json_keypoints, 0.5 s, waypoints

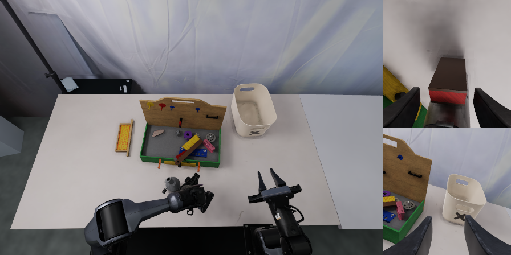R 190 -272 288, 97 11 -23, 16 -96 24, 35. L 180 12 87, 27 21 -94, -83 54 -12, 61. Camera -7 -1 988, 48 -3 -88, -2 -100 2
{"right": {"points": [74.1, -284.3, 315.7, 185.8, -245.1, 281.9, 194.7, -298.2, 295.0]}, "left": {"points": [148.1, -13.3, 200.4, 146.3, 33.5, 82.8, 213.7, -10.3, 92.2]}}

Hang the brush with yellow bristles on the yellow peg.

{"right": {"points": [105.5, -261.6, 333.5, 197.6, -209.6, 270.5, 221.2, -254.7, 291.8]}, "left": {"points": [111.2, 36.3, 253.8, 108.6, 58.6, 128.9, 176.6, 15.9, 147.1]}}
